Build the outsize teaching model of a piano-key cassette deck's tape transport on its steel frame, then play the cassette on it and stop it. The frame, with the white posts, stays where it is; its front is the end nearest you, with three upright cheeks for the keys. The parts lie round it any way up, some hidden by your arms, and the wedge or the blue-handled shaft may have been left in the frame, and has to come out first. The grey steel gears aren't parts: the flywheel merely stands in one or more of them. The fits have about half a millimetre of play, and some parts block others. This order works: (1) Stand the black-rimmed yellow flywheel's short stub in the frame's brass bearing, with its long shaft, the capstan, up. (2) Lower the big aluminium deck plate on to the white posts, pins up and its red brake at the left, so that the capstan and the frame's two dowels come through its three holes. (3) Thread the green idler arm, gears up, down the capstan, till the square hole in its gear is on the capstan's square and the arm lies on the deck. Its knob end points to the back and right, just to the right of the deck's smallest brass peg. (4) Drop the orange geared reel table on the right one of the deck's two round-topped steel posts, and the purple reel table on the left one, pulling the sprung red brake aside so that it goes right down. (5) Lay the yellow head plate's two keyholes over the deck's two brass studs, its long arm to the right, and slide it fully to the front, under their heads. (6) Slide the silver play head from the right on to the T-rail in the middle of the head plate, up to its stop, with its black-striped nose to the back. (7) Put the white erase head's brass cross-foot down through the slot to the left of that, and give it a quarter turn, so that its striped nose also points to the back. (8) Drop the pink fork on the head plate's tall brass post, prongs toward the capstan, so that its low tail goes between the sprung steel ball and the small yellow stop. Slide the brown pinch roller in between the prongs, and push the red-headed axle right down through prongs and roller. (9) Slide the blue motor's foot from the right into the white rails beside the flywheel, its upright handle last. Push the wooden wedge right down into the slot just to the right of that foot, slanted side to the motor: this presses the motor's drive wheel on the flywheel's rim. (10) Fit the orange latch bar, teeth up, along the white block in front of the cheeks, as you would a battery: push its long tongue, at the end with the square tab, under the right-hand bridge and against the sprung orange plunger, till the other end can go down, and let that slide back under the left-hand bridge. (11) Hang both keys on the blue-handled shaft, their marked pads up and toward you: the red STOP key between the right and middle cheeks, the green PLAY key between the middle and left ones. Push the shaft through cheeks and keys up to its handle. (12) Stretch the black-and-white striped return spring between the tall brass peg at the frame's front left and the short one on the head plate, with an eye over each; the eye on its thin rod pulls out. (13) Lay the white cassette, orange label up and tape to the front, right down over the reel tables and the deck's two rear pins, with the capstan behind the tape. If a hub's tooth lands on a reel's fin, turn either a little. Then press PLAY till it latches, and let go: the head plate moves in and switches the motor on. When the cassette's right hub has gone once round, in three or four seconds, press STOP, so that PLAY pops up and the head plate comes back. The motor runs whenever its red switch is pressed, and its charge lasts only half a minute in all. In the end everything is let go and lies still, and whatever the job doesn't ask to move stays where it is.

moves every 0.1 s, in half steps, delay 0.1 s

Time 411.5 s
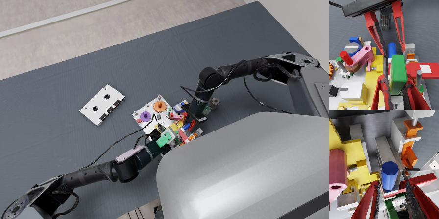C568 R524668298474582450560473425026 L511659291565550557561509421014

R543490533 L511500485536504502500
R550484542 L516500483548510494500
R578478546510508498500 L512512477550508504500
R602472542519516495500 L504520480552504520500
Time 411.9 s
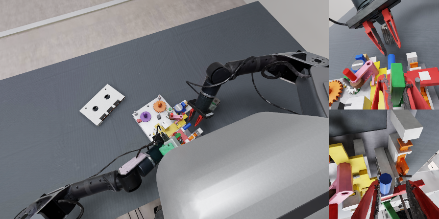C568 R532667303474583450560474425026 L514657289568533566557533425014

R628468530527524492500 L513520475553502533500
R640466528534528492500 L514522476557500541500
R649466523536528491500 L515522480549500538500
R650466524538530492500 L516520483541500532500
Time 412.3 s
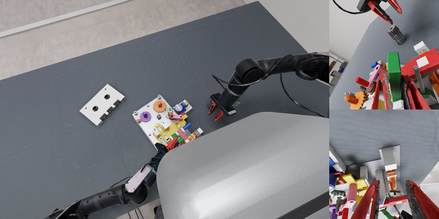C568 R555662309473592471548486413026 L515660285562520576542573446014

R651466522538530492500 L507512488526500520500
R652466520536532491500 L504508486513500510500
R645468517534532490500 L495500485507500505500
R635468515532530492500 L489498480
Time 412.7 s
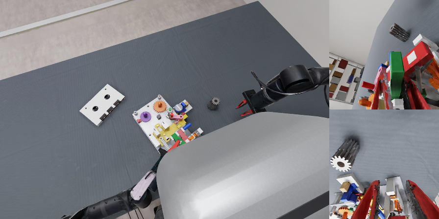C568 R582656313476597500532507405026 L516662282560515579531586460014

R602476510525522493500 L489500485
R576482506517516496500 L495500491
R535490499509508499500
R512494498
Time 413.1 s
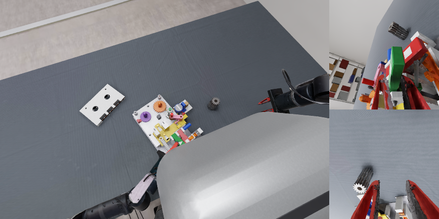C568 R600652315482597517519520404026 L515663281559516579530587461014

R497498497
R494498498
R493498497
R493498497
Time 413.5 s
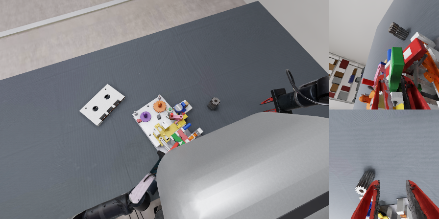C568 R601652315482597518518521404026 L515663281559515579530587461014

R494498498
hold
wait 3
L487496484
L474494470
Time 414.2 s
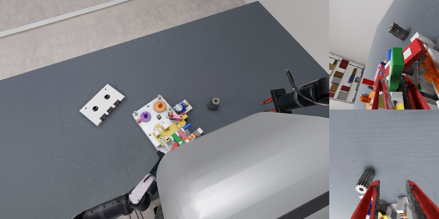C568 R601652315481597518518522404026 L515662280559515579530587461014

L457488478495490496500
L448482496489482491500
L429478529480464481540
L410480555473448471540
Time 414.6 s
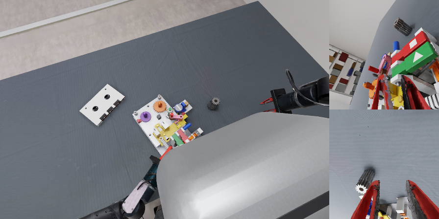C568 R601652315481596518518522404026 L506659278552516584540582459021

L398484572466438466540
L399482577465436464528
L401488580466434462516
L403498581467434460505
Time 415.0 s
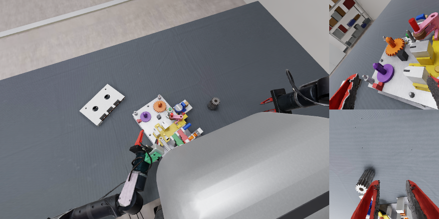C568 R601652315481596518518522404026 L483658291516531594576557468072

L403508583466436462500
L399514586467436465500
L397516587466434466500
L395518584464434466500
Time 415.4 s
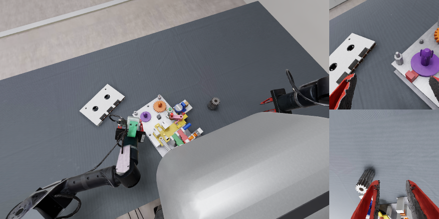C568 R601652315481596518518522404026 L462662305486555583597525500075

L395522586464434466500
L393528585465434464500
L396536582463434463500
L399538581463434463500
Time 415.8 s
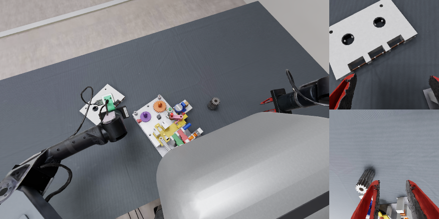C568 R601652315481596518518522404026 L441669320471580553591505542075

L413536574468440467500
L426532569473448471500
L452524552481464479500
L473514539487474484500
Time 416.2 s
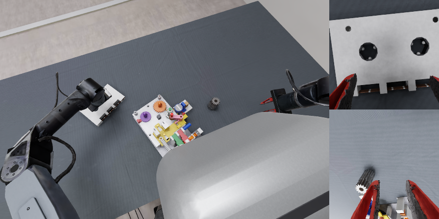C568 R601652315481596518518522404026 L421677332475594522567500574075

L497506523493488491500
L505498515
L508496506
L509496504
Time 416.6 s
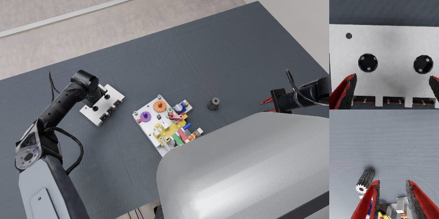C568 R601652315481596518518522404026 L419679335478596516560500580075

L507496503
L506496502
L505498504
hold
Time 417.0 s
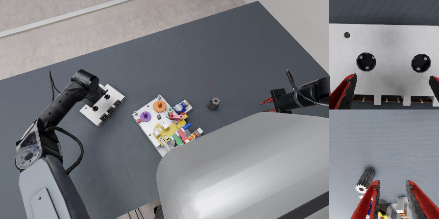C568 R601652315481596518518522404026 L419678336479596516560500580075

hold
hold
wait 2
L497520503500500500495
L493542506498500499495
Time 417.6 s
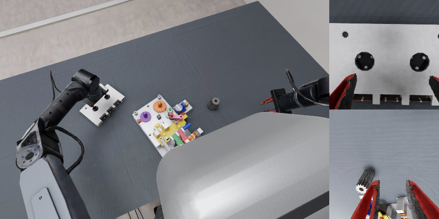C568 R601652315481596518518522404026 L419678336479596516560500580074

L493556506498500499494
L498556504
L500540504
L498528506
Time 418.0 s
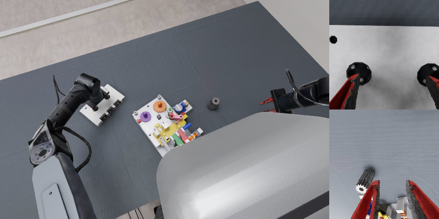C568 R601652315481596518518522404026 L418687337480597515560500580068

L498516504
L500508500
L501506498500502500495
L500504500500502500495
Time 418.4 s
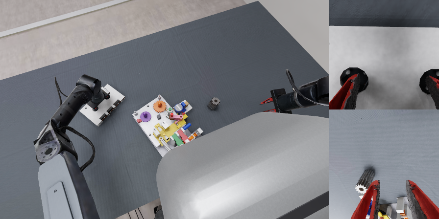C568 R601652315481596518518522404026 L418689338480597515560500580067

L499504497500500500490
L499504497500500500490
L498504499500500500490
L498504499500500500490
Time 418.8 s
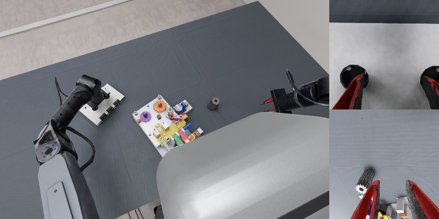C568 R601652315481596518518522404026 L418690338480597516561500579058

L501502498500500500495
L501502498500500500495
L500502500500500500495
L498502499500500500505
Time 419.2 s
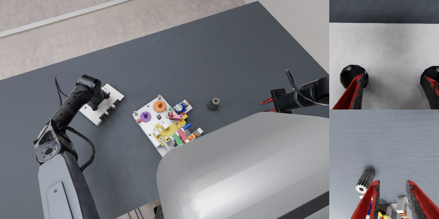C568 R601652315481596518518522404026 L418690338480597516561500579058

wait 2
R484504498500486500500
R467508495503474499500
R437514491504450500495
R413518485504430500495
R393524481504418500490
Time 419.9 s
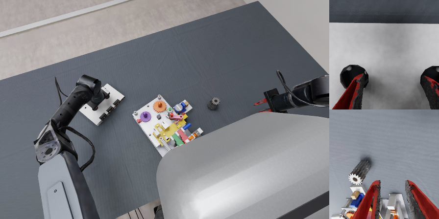C568 R593653315478596517540525412024 L418690338480597516561500579058

R381526479504410500490
R377528477504408500491
R375528478504408500493
R375528478504408500494
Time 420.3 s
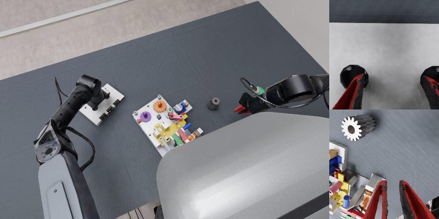C568 R572657312471596506583528453010 L418690338480597516561500579058

R375528478504406500495
R377528477505408498500
R376528476505410498500
R384526476504416500500
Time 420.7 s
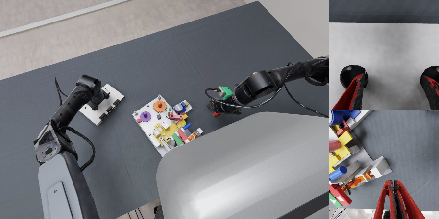C568 R550661309472596493595528514000 L418690338480597516561500579058

R393522475504424500500
R424518479503446499500
R444514483501464498500
R473510491501482498500
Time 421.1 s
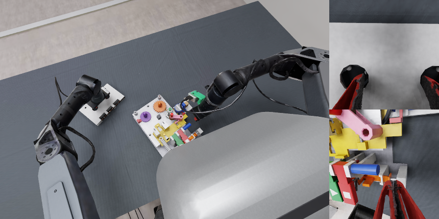C568 R533664306477596485579527555000 L418690338480597516561500579058

R490506498501494498500
R499504497
R502506501
R502504501
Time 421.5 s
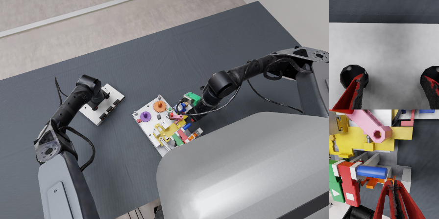C568 R531665305478596484576527559000 L418690338480597516561500579058

R502504501
R502504501
hold
hold
hold
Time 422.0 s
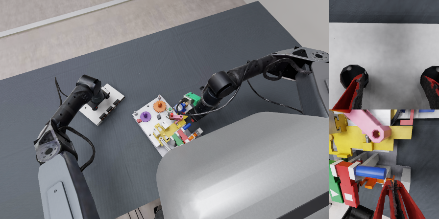C568 R531665305479596484576526559000 L418690338480597516561500579058

hold
R500512500
R500524500
R501530498
R502530496
R495518491
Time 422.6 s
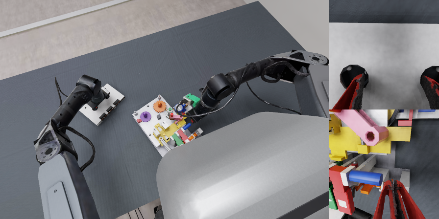C568 R531669305479597485576526560000 L418690338480597516561500579058

R490508487
R486500486497500501500
R486498486
R490498492
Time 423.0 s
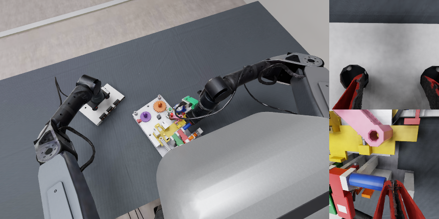C568 R530671304479597484576526560000 L418690338480597516561500579058

R493498495
R493498495
R493498495
R493498495
R493498495
R493498495
R495498496
R495498496
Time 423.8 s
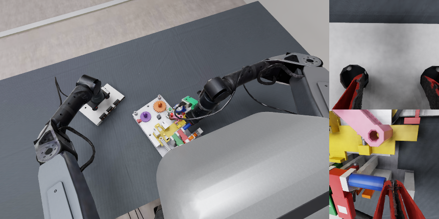C568 R530671304480597484576525559000 L418690338480597516561500579058

R494498498
R494500498
R494498498
R495498496 L502486501499498497500
R495498496 L503470499
R494498498 L517450496500490480500
R496500498 L528434496499482465500
R494500498 L531420504501476455500
R495498496 L532414507500472452500
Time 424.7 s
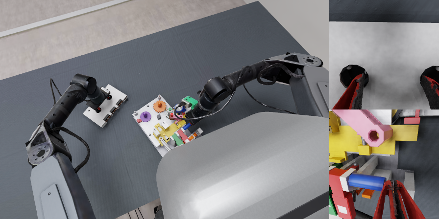C568 R530671304480597484577525559000 L424686335498599512554491584058

R495498496 L535420504498470452500
R495498496 L532426500496468453500
R496500498 L534432501492468451500
R494500498 L534432501490468452500
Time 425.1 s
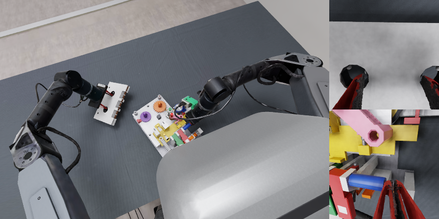C568 R530671304480597484577525559000 L434676333532594511529480593058

R494500498 L537432500487470453500
R495498496 L541432500485470453500
R495498496 L541434500483470452500
R495498496 L542438498481470453500
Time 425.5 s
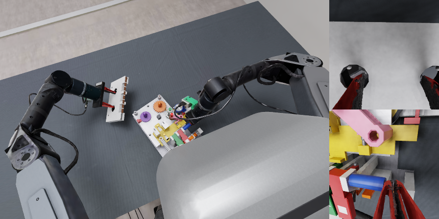C568 R530671304480597484577525559000 L444668332560579512501485599058

R501490503 L541440495478472454500
R508482508 L541438495476472453500
R513466510 L541436495476474453500
R516450513 L544436494475474455500
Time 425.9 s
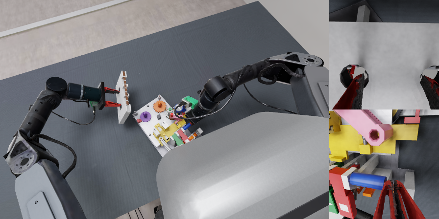C568 R530670303479596483576527559000 L453660330580558515476507597058

R508440523494510500500 L542436494473476456500
R499436534483522499500 L541436491472478454500
R478426554464540504540 L540438493469478455500
R461418566451554508540 L542438492468478456500
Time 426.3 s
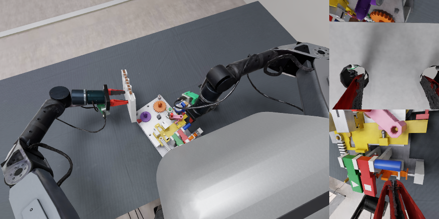C568 R527658303475592471579537548006 L462652328591535522465537586058

R454414574444560509540 L542436492468480456500
R454412570440560509525 L539436490468482456500
R453412567440560509513 L539438490466482458500
R453414565438560509500 L541438491466484458500
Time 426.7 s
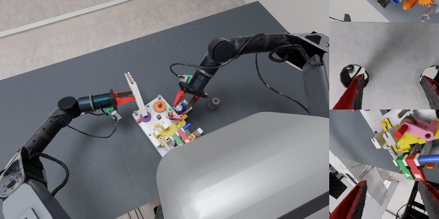C568 R514641312452572449585553495055 L471645327594514532467568566058

R455418561440556508500 L537442489470488462500
R458424558442554508500 L532448490473490465500
R467446538458540506500 L523454492482494475500
R477470523472526504500 L518460494488498482500
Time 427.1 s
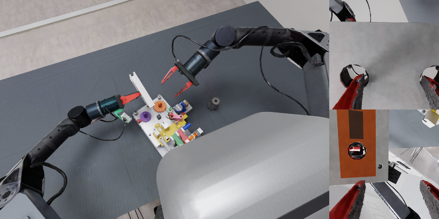C568 R502624321428545447569546444057 L478639326591499542481587545058

R481496503487512501500 L509466499495500491500
R482514490 L505470498
R493516486 L503472499505504498500
R504510491 L502472501505504498500
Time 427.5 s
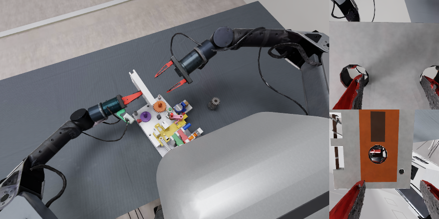C568 R496621323421538451562542433057 L479637325590496544484591539058

R512506498 L502472501505504498500
R513506501 L502474501505504498500
R513506501 L501478503
R513504501 L501486503
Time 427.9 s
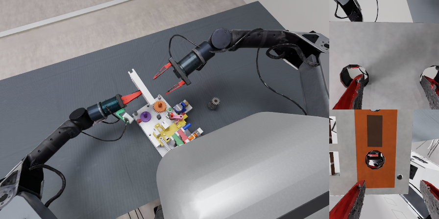C568 R495622322422538451562542434057 L479635325590495543486590541058

R509504499 L502494501
R506502500
R504502502
hold
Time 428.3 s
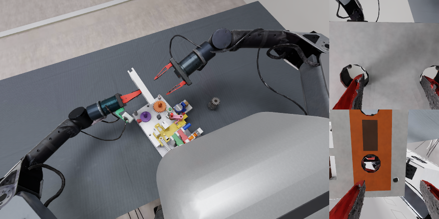C568 R496622322422539451563541434057 L479634325590495543486590541058

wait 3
R497502503490502494510
R495504507480504485510
R488508512465508475506
R480510511453510467500
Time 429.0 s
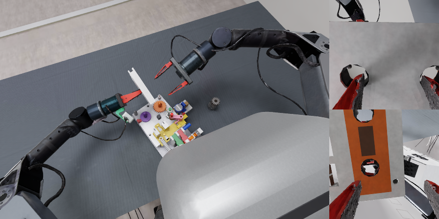C568 R497623323424540448564529428067 L479634325590494542486590542058

R473514513443514459500
R470518514437514454500
R468518515435514453500
R466518514435514453500
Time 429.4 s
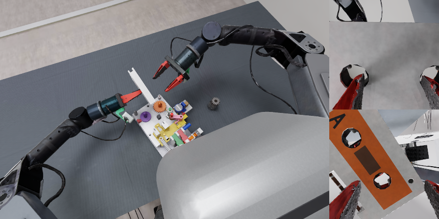C568 R495626327430539440556477420067 L479634325590494542486590542058

R465518511434514455500
R466518510434514455500
R468518508442512458500
R469516507448510463500
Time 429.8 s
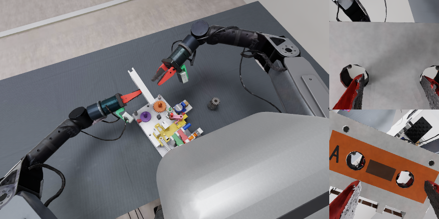C568 R491629331434531431531427438067 L479634325590494542486590542058

R475512503462508476500
R478510500475504483500
R488504497488502493500
R490500498
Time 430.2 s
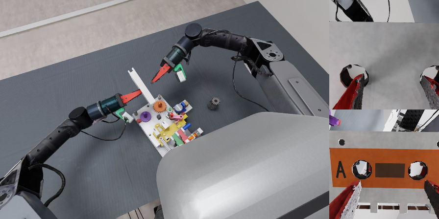C568 R488631332436525428514411457067 L479634325590494542486590542058

R494498498
R494500498
R496498498
R496498498
hold
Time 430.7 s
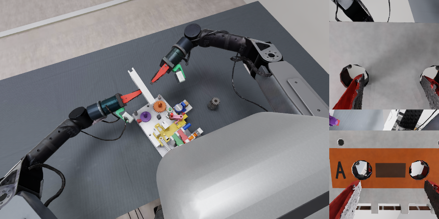C568 R488631332435524428514411458067 L479634325590494542486590542058

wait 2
R490504492
R482506482
R478508474
R479508472
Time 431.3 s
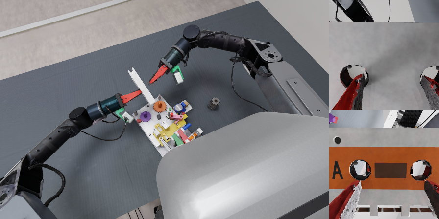C568 R485632330435524428514411457067 L479634325590494542486590542058

R485510479
R488508482
R489506485
R488506486
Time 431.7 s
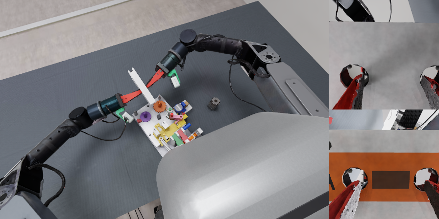C568 R483633327435523428514411458067 L479634325590494542486590542058

R493504491
R495504491
R496504490499498497495
R498502490499498497495
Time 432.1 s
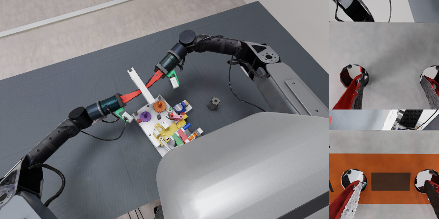C568 R482633326434524428514411457066 L479634325590495543486590542058

R498502490498498499490
R498500490500496500490
R497500492500498500490
R496500494500498500490
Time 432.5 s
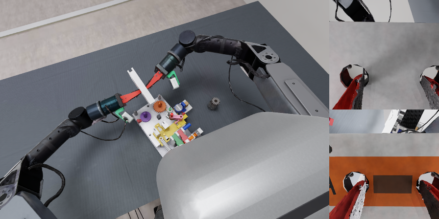C568 R482634326435525428513410457056 L479634325590495543486590542058

R496500494500498500495
R495498496500498500495
R495498496500500500495
R495500496500500500505
